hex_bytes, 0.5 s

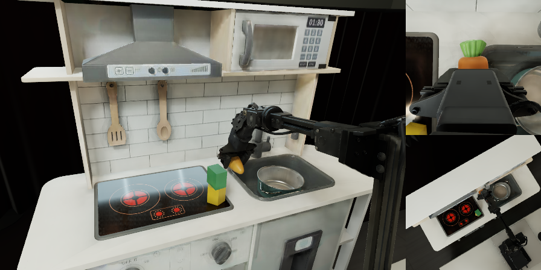R 88 317 586, -15 92 36, 93 0 37, 36. Camera 356, 1 39 92, 100 -3 0

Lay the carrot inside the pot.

582D5C9C774E6E89DC89E
